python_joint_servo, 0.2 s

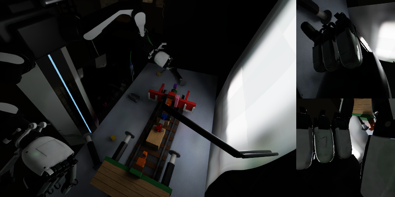R joints -37 -1 23 -114 -28 40, 357 -363 232, 20 0 -98, -97 -13 -20, 35, tips 39 98 68, 40 38 74, 23 74 8, 39 72 -5, 53 72 -17. L joints 117 -47 63 -31 -87 89, 331 526 93, 16 24 -96, 90 -42 5, 34, tips 28 -103 74, 31 -42 75, 20 -74 9, 32 -73 -5, 47 -73 -20. Camera 619 -317 679, -32 60 -73, 88 47 0
right.servo_j([-0.640, -0.021, 0.404, -1.983, -0.491, 0.704])
right.gripper.move(0.035)
right.move_thumb(0.039, 0.098, 0.068)
right.move_index(0.040, 0.038, 0.074)
right.move_middle(0.023, 0.074, 0.008)
right.move_ring(0.039, 0.072, -0.005)
right.move_little(0.053, 0.072, -0.017)
left.servo_j([2.045, -0.816, 1.097, -0.537, -1.514, 1.562])
left.gripper.move(0.034)
left.move_thumb(0.028, -0.103, 0.074)
left.move_index(0.031, -0.042, 0.075)
left.move_middle(0.020, -0.074, 0.009)
left.move_ring(0.032, -0.073, -0.005)
left.move_little(0.047, -0.073, -0.020)

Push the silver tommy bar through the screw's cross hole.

right.gripper.move(0.041)
left.servo_j([2.041, -0.890, 1.116, -0.596, -1.476, 1.551])
left.gripper.move(0.040)
left.move_thumb(0.028, -0.102, 0.073)
left.move_index(0.031, -0.043, 0.075)
